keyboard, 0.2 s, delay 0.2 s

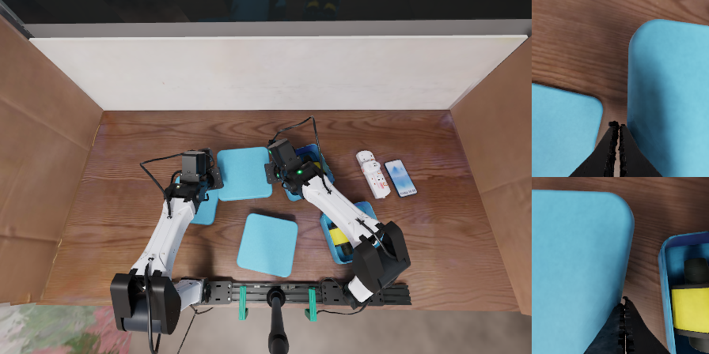R 16 748 336, -31 83 47, 94 18 30, 0. L -186 751 315, 10 82 57, 98 -18 9, 0. Camera 898, -1 93 38, 100 1 0

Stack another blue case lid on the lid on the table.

R> a25 f8 s8 k1 L> a26 f9 s5 e1
